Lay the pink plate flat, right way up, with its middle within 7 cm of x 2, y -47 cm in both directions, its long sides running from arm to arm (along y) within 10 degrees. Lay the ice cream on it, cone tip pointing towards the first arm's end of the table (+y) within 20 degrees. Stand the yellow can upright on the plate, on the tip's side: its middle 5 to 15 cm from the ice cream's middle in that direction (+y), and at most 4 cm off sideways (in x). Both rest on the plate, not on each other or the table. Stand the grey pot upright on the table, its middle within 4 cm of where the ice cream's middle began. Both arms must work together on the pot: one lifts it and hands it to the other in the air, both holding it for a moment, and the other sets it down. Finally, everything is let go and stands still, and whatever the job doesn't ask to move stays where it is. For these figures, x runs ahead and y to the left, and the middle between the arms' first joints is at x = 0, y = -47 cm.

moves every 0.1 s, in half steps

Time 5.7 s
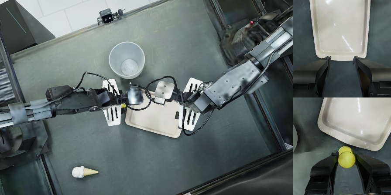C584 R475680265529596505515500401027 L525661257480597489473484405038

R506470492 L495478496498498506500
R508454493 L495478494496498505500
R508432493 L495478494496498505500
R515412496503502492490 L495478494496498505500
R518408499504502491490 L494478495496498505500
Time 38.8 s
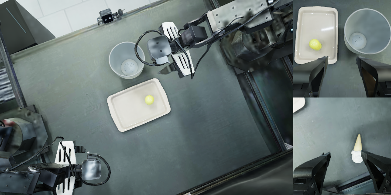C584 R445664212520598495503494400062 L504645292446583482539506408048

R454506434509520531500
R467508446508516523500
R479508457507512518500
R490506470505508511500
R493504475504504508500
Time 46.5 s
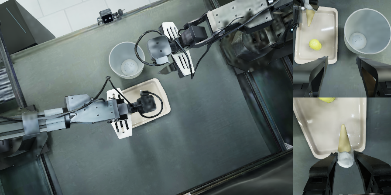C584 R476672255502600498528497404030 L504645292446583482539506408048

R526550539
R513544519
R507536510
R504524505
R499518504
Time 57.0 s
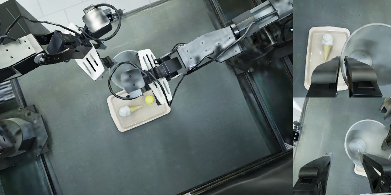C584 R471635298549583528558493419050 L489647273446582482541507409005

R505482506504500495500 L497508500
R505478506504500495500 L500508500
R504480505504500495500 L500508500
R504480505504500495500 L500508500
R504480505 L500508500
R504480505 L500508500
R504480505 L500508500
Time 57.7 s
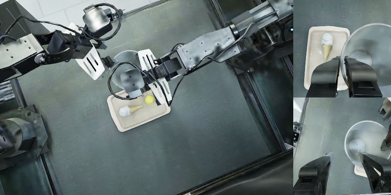C584 R471635298549583528558493419050 L489647273446583482541507409005

R504482505
R502482504
R504480505
R502482504
R502482504
R502484504
R502484504
R502484504
R502484504
R502484504
R502486504
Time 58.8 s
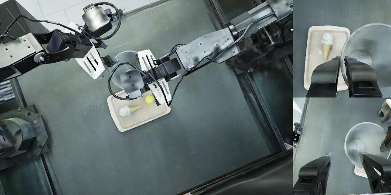C584 R472634298550582528558493419050 L489648273447583482541507409005

R500486503
R502488501
R502486501
R502486501
R502486501
R502488501
R502488501
R500490500
R500490500
R500490500
R500490500
R506504502
R512522504
R518546506498502499500
R520570503494502501500
R517572500493502502500
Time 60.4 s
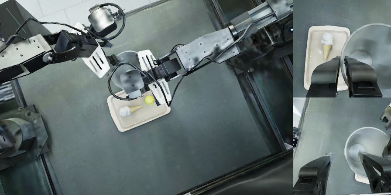C584 R475638300552580529557492418050 L489648273447583482541507409005

R511564498495500504500
R505550496
R502540494
R500532493
R499528492
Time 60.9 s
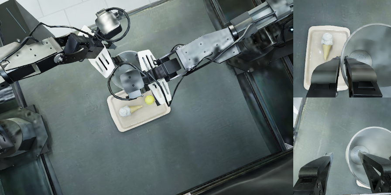C584 R477644302552580529558492419050 L489648273447583482541507409005

R500524490498502503460
R497520490498502503460
R497520490498502503463
R495520489495502504482
R495520494496500505494
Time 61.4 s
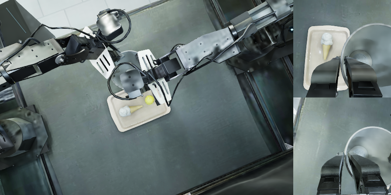C584 R478645301553580528557491418006 L489648273447583482541507409005

R495520494496500505494
R495520494496500505494
R495520494
R493522492496500505494
R495520494
R495520494
R495520494
R493522492496500505494
R495520494
R495520494
R495518494
R495520494
R495518494
R494518495
R494514495
R495512496 L498496499
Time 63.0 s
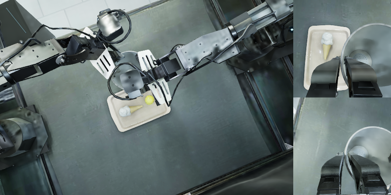C584 R478645301553580528557491418006 L489648273447583482541506409005

R495510496 L498496499
R495510496 L498496499
R495510496 L499496502
R495510496 L498496499
R495510496 L500496500
R495510496 L498496499
R495510496 L498496499
R495510496 L500496500
R496508499 L498496499
R497508498 L498496499
R497508498 L499496502
R497508498 L498496499
R497508498 L499496502
R497508498 L499496502
R495508496 L499494502
R497506498 L499494502
R497506498 L499494502
R497508498 L499494502
R497506498 L499494502
R497508498 L499494502
R497506498
R497506498 L499496502
R497508498 L499496502
R497506498 L499496502
R497506498 L499496502499500502530
R497506498 L499496502499498502530
L499500502498500499522
R508482503 L502508501500502497505
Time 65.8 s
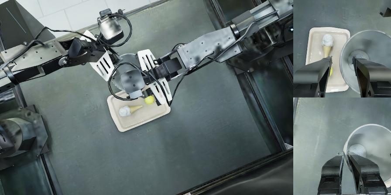C584 R476649300550583526557492418005 L489647273446582481542507410034

R508482503 L500510503
R506482505 L500510503
R506482505 L502510501
R506482505 L508488503
R506482505 L514470505
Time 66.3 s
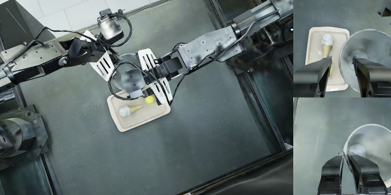C584 R476649300550583526557492418005 L490645274446582482542508410034

R506482505 L529446511
R506482505 L538436516496500499500
R495486479502504497495 L565456530492500504506
R487486453502508497495 L583480543489502509506
R472492413501516498495 L598512556486502509508
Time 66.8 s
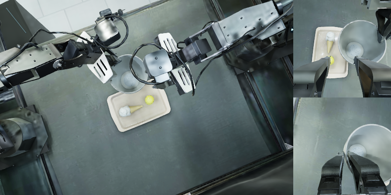C584 R475647298552581527556491418005 L500632278441578478542506410039

R463500381500522500495 L600528563486504509505
R459504366500528503495 L584534554488506506505
R456506364500530503495 L567536541490504503500
R451510363500532503495 L548536530494502501500
R450512365500534503495 L535534523497504498500
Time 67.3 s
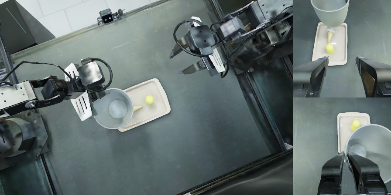C584 R466645269557580517538492408005 L517633288432568471541503409046

R451514363499538504495 L519532514498504493500
R450516365499542504495 L509534509499502492500
R449516366499544504495 L502530507500502490500
R448516365499546504495 L501528506500504490500
R449520366501548506495 L502528504500504490500
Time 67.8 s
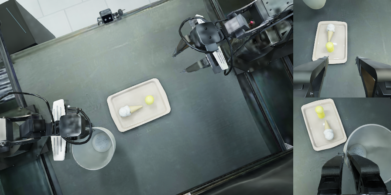C584 R458644243561579501511493401005 L519633289432567471541502409046

R448524368500550507495 L500528503501502491500
R451542380501550508495 L503530502501502491500
R453558391502546507495 L502530501501502491500
R466572421501534506495 L500530503500502490500
R476578445501524506495 L500528503500502490500
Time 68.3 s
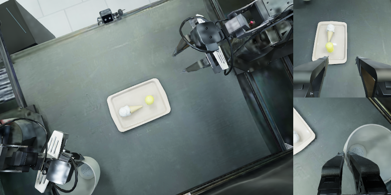C584 R449651217557579480475494403005 L519633289431567470541502409046

R483574475501512506495 L502528501500502490500
R488564489500504507495 L502530504503504490500
R489550495500502507495 L502530504503504490500
R490540497501502508495 L502530501500502490500
R490534497501502508495 L503530500500500490500
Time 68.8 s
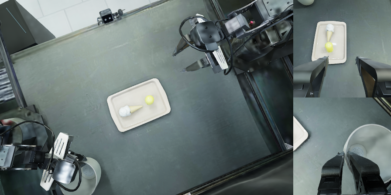C584 R449658215557579478472494404005 L519633290431567471540502409046

R490530497501500508495 L502528501500502490500
R490526497501502508495 L500528503501502491500
R488524496502502507495 L500530503503502490500
R488522496502502507495 L502530501501502491500
R490522497501502506495 L502530501500502490500
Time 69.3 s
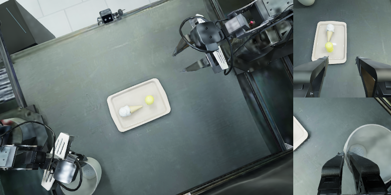C584 R449659215557579479472494404005 L519633290431567471541503409046

R488522496500502507495 L502528501500502490500
R487522498501502508495 L502528501500502490500
R488522499501502508495 L502530501501502488500
R488522499501502508495 L500528503501502491500
R488522499501502508495 L502528501500502490500
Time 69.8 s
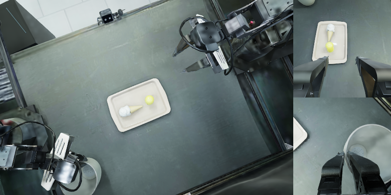C584 R449659215557579478472494404005 L519633289432567471541502409046

R488522499501502508495 L500528503501502491500
R488522499501502508495 L502528501501502491500
R488522499501502508495 L502530501501502491500
R488522499501502508495 L500530503501502488500
R488522499501500508531 L502528501500502490500
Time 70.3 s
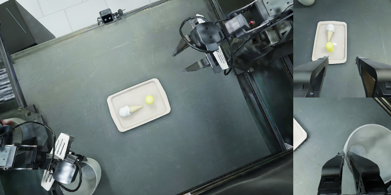C584 R449659215557579478471494404005 L519633289431567471541502409046

R487522501501500508531 L502528501500502490500
R488522499501502508522 L500528503500504490500
R488522499502502507505 L500528503501502491500
R488522499501502508500 L500530503503502490500
R487522501501502508500 L500528503501502491500
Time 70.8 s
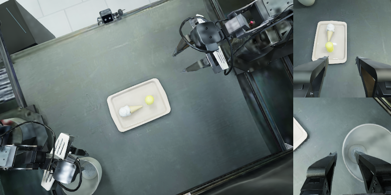C584 R449659215557579478472494404035 L519633290432567471541502409046

R487522501501500508500 L502526501500502490500
R483504503501500508500 L499528502500502490500
R478488503501502508500 L502530501500502490500
R474460506502502507500 L500528503501502491500
R476436510 L500528503501502491500
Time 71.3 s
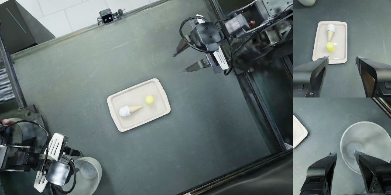C584 R445654215556580478471493404035 L519633289432567470541502409046

R473418513 L500528503503504490500
R471412513505498504500 L500528503500504490500
R462422514505496504507 L500530503500502490500
R455436514506498505507 L500528500501502491500
R455462511506500505509 L500528500501502491500
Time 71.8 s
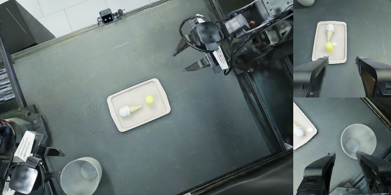C584 R438635219557580481474495403042 L519633290431567471540502409046

R459480509505500506506 L502528501501502491500
R468494506504500505507 L501528498500500490500
R475498507504500505505 L502528501500502490500
R486504502502502507500 L502528501500502490500
R493508500501502506500 L502530501501502488500
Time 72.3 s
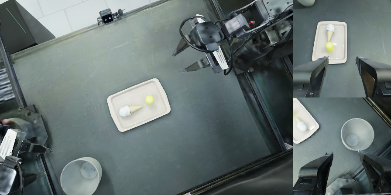C584 R431632220558580483475497403051 L519633290431567471541502409046

R500510500 L502530501503502490500
R503510500 L502530501501502491500
R503512500502500507500 L502528501500502490500
R503512500501500508500 L500528500500502490500
R503512500502500507500 L502528501500502490500
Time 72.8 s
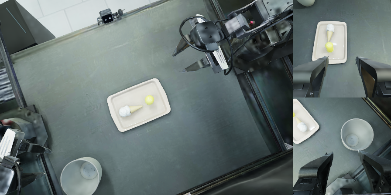C584 R431631220558579482475497403051 L519633290431567471541502409046

R503512500501500506500 L502528501501502491500
R503512500502500507500 L502528501503502490500
R502512497501500508500 L502528501501502491500
R502512497502502507500 L502530501500502490500
R502512497501502506500 L500528500500502490500
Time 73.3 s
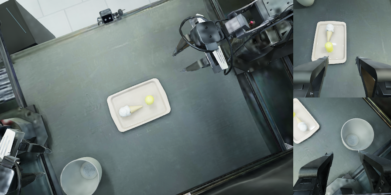C584 R431632220558580483475497403051 L519633290431567471540502408046

R502512497501502506500 L502528501500502490500
R503512500502502507500 L500528500501500491500
R503512500502502507500 L502528501501500491500
R503512500502502507500 L502528501501502491500
R501512498502502507500 L502528501501502488500
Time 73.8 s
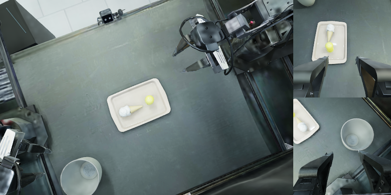C584 R431631220558579482475497403051 L519633290431567471541502409046

R503512500501500508500 L502528501501502488500
R503512500501500508500 L500530503500502490500
R504512498501500506500 L499528502501502491500
R504512498501500506500 L499526502501502491500
R504512498502502507500 L500528500501502491500
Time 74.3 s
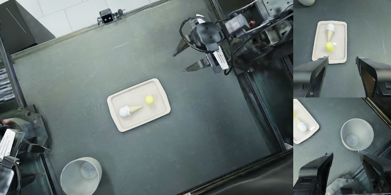C584 R431631220558579482475497403051 L519633290432567471541502409046

R503514500501502508500 L500528500500502490500
R503512500501500506500 L499528502500502490500
R503512500502500507500 L500528503500502490500
R503512500502500507500 L500528503501504491500
R501512498502502507500 L500528503501504491500
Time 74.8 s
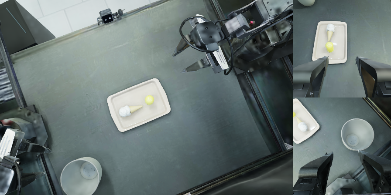C584 R431631221558579483475497403051 L519633290431567471541502409046

R502512497501502506500 L500528500501502491500
R502512497500502507500 L500528500500500490500
R504512498501502508500 L501530498501500488500
R503512500502500507500 L502528501500502490500
R503512500502500507500 L502530501501502488500
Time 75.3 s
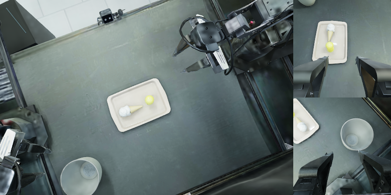C584 R431632220558580482475497403051 L519633289432567471541502409046

R503512500502500507500 L500528503501502491500
R502512497502502507500 L499528502501502491500
R502512497501502506500 L499528502501502491500
R502512497501502506500 L500528500500502490500
R503512500501502506500 L500528503500504490500
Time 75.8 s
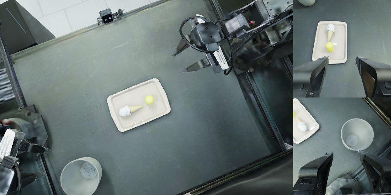C584 R431631220558579482475497403051 L519633289431567471541502409046

R501512498502502507500 L502528501500502490500
R503512500501500508500 L500528503501502491500
R503512500500500507500 L500530503503502490500
R503512500501500506500 L500528503501502491500
R503512500502500507500 L502528501500502490500
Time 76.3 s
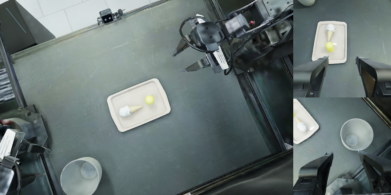C584 R431631220558579482475497403051 L519633289431567471541502409046

R503512500502500507500 L502528501500504490500
R504512498501502506500 L502528501500502490500
R502512497501502506500 L502528501501502491500
R502512497502502507500 L502530501501502488500
R503512500502500507500 L502530501501502488500
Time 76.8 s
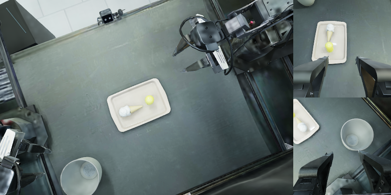C584 R431631220558579482475497403051 L519633290431567471541502409046

R503512500502500507500 L500530503500502490500
R501512498501500508500 L500526500501502491500
R502512497500502507500 L499528502501502491500
R502512497500502507500 L499528502501502491500
R504512498502502507500 L500528500500502490500
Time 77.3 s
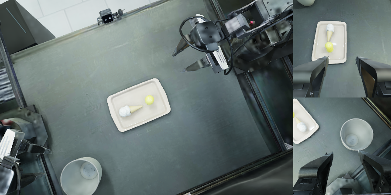C584 R431631220558579482475497403051 L519633290431567471541502409046

R503512500502500507500 L500528500500502490500
R503512500502500507500 L500528500500502490500
R504512498501502506500 L502528501503502490500
R502514497501502508500 L502528501503502490500
R503512500502500507500 L502530501501502491500
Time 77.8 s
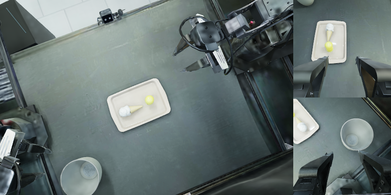C584 R431631220558579482475497403051 L519633290431567471540502409046

R503514500502500507500 L500528500500502490500
R504512498501502506500 L500528500500502490500
R502512497501502506500 L500528500500502490500
R503512500502500507500 L500528500501500491500
R503512500502500507500 L500528500501500491500
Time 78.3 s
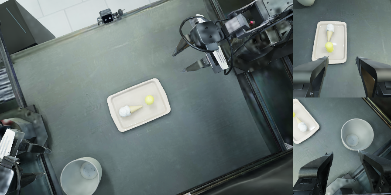C584 R431631220558579483475497403051 L519633290431567471541502409046

R504512498501502508500 L502528501500502490500
R502512497500502507500 L502528501500502490500
R504512498501502506500 L502528501500502490500
R503512500502500507500 L502528501503502490500
R503512500502500507500 L500528503503502490500
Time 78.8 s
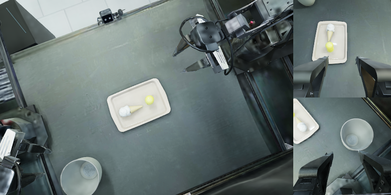C584 R431631220558579482475497403051 L519633290432567471541502409046

R503514500502500507500 L502530501500502490500
R501512498502502507500 L499526502500502490500
R502512497501502506500 L499526502501502491500
R502512497501502506500 L499528502501502491500
R501512498501502506500 L500528500501502491500
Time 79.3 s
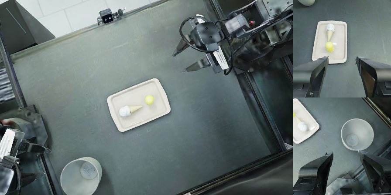C584 R431631220558579482475497403051 L519633290431567471541502409046

R502512497502502507500 L499528502500502490500
R503514500501500508500 L499528502500502490500
R503514500501500508500 L499528502500502490500
R503512500502500507500 L500528503503504490500
R504512498502502507500 L500528503503504490500
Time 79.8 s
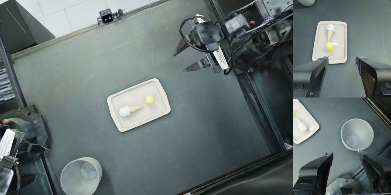C584 R431631220558579483475497403051 L519633290431567471540502409046

R504514498501502508500 L500528500501502491500
R502514497501502508500 L501526498500500490500
R504512498502500507500 L501528498500500490500
R503514500502500507500 L502528501500502490500
R501514498502502507500 L500528500501502491500
